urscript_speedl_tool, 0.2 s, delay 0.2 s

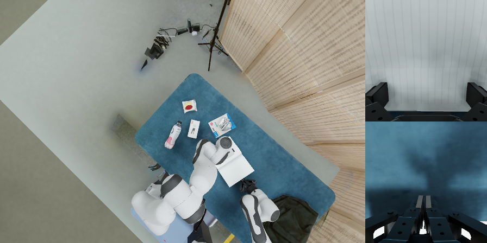R 406 1335 -289, -25 89 38, -84 0 -54, 2. L 259 1379 -60, 8 99 -11, -84 1 -55, 85. Camera 1385, -1 100 9, 100 1 0

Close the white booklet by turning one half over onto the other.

speedl(in_tool([-0.139, -0.004, -0.028, 0.00, -0.10, 0.02]), a=5) # right
rq_move(255) # right
speedl(in_tool([0.000, 0.000, 0.000, 0.00, 0.00, 0.00]), a=5) # left
rq_move(0) # left
